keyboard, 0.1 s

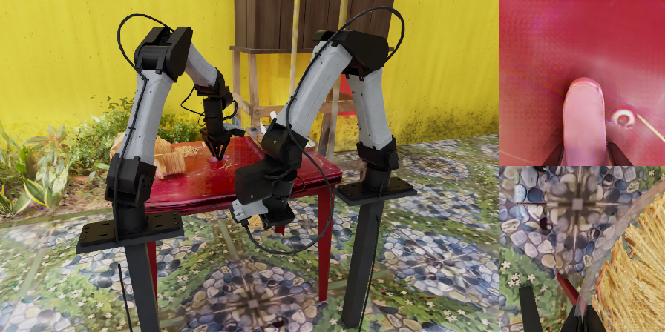R 45 440 636, -14 93 34, -34 -37 86, 3. L -105 379 953, 5 100 9, 58 4 -81, 22. Camera 395, 0 40 92, 100 0 0

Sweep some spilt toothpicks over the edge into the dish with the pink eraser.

R> x3 L> x7
